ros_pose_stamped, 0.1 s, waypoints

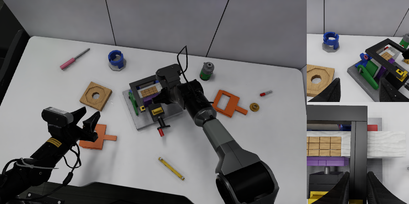R 447 -41 121, 37 25 -90, 52 -86 -2, 18. L 301 179 215, 86 -28 -42, -21 -96 21, 44. Camera 101 -46 870, 38 6 -92, 16 -99 0
right_pose: {position: {x: 0.4474, y: -0.0412, z: 0.1213}, orientation: {x: -0.939, y: -0.258, z: -0.215, w: 0.072}}
right_gripper: {position: 0.0180}
left_pose: {position: {x: 0.3006, y: 0.1791, z: 0.2150}, orientation: {x: 0.843, y: -0.036, z: 0.517, w: 0.146}}
left_gripper: {position: 0.0438}

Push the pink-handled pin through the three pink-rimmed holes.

right_pose: {position: {x: 0.4570, y: -0.0346, z: 0.1223}, orientation: {x: -0.933, y: -0.256, z: -0.241, w: 0.077}}
right_gripper: {position: 0.0000}
left_pose: {position: {x: 0.3010, y: 0.1788, z: 0.2148}, orientation: {x: 0.843, y: -0.036, z: 0.516, w: 0.145}}
left_gripper: {position: 0.0427}
